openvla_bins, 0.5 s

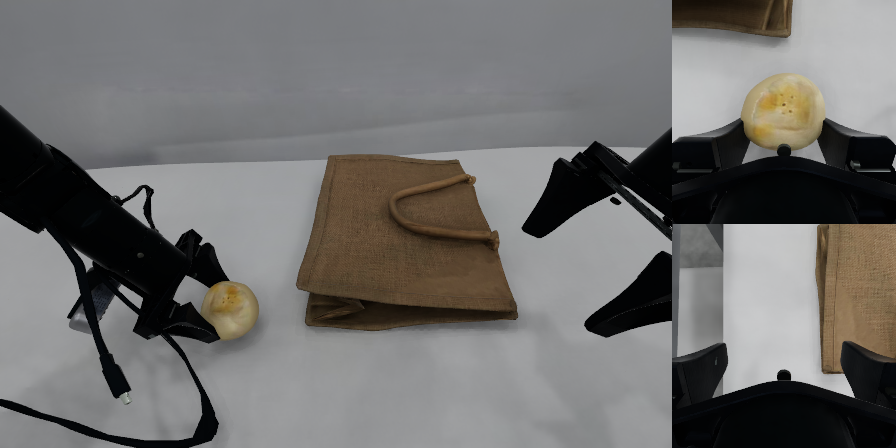R 193 34 279, -42 70 58, 2 -63 78, 99. L -154 109 433, 51 66 55, 1 64 -77, 64. Camera 393, -5 -77 -63

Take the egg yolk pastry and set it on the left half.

128 128 128 128 128 129 254 127 137 135 128 128 128 146
